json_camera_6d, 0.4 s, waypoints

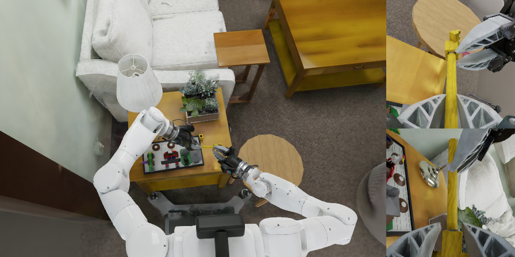R 114 102 1293, -70 -50 50, 17 -81 -56, 29. L 27 89 1273, 72 41 55, 25 58 -77, 11. Camera 1433, -1 -40 -92
{"right": {"position": [0.114, 0.102, 1.293], "rotation": [-0.689, 0.307, -0.657, 0.174, -0.810, -0.561], "gripper": 0.029}, "left": {"position": [0.027, 0.089, 1.273], "rotation": [0.641, -0.699, -0.317, 0.254, 0.583, -0.772], "gripper": 0.011}}

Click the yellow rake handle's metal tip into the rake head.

{"right": {"position": [0.143, 0.122, 1.275], "rotation": [-0.693, 0.305, -0.653, 0.171, -0.811, -0.560], "gripper": 0.030}, "left": {"position": [0.025, 0.088, 1.276], "rotation": [0.669, -0.660, -0.342, 0.237, 0.625, -0.743], "gripper": 0.000}}
